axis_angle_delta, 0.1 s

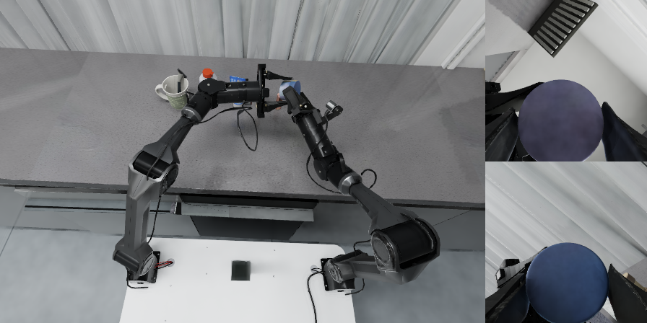R 414 -129 247, 89 40 20, 41 -53 -74, 58. L 426 -107 246, 13 -99 -4, 62 5 79, 59. Camera -109 8 795, 48 0 -88, 3 -100 2

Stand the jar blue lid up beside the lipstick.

right position: 0.1 -0.2 0.0; rotation: 0.91 0.34 -0.25 0.7; gripper: 1.7
left position: -0.7 -0.4 0.5; rotation: -0.44 0.23 -0.87 1.5; gripper: 8.2
